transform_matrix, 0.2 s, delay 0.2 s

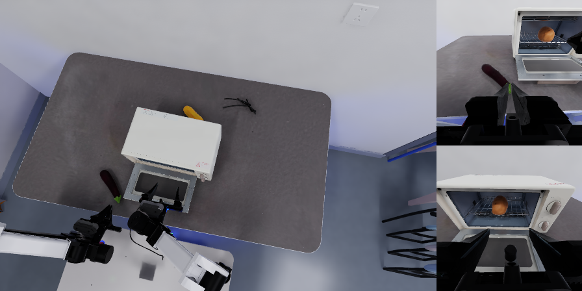R 277 -23 138, 93 -1 -35, -1 -100 1, 83. L 156 200 87, 90 -2 -43, -2 -100 0, 7. Camera 180 -252 1177, 29 6 -96, 20 -98 0
right matrix: 0.355 -0.008 0.935 0.277 0.007 -1.000 -0.011 -0.023 0.935 0.011 -0.355 0.138; gripper: 0.083
left matrix: 0.426 -0.020 0.904 0.156 -0.006 -1.000 -0.019 0.200 0.905 0.003 -0.426 0.087; gripper: 0.007

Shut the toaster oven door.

right matrix: 0.347 -0.019 0.938 0.243 -0.001 -1.000 -0.020 -0.134 0.938 0.006 -0.346 0.162; gripper: 0.090
left matrix: 0.426 -0.025 0.904 0.174 -0.010 -1.000 -0.023 0.146 0.905 0.001 -0.426 0.046
